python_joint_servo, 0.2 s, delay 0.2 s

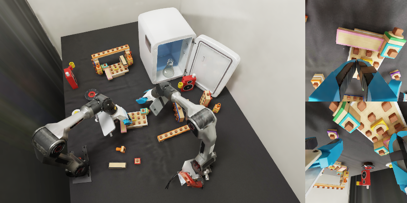R joints 14 105 -79 11 40 -69, 416 -10 58, 33 36 -87, -77 63 -2, 57. L joints 36 88 -62 -10 57 -8, 246 61 76, 9 -25 -97, 94 35 0, 0. Camera -191 -45 1030, 51 -3 -86, -3 -100 1
right.servo_j([0.242, 1.836, -1.373, 0.196, 0.701, -1.204])
right.gripper.move(0.057)
left.servo_j([0.623, 1.528, -1.079, -0.170, 0.997, -0.144])
left.gripper.move(0.000)

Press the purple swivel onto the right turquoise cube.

right.servo_j([0.244, 1.853, -1.374, 0.224, 0.679, -1.196])
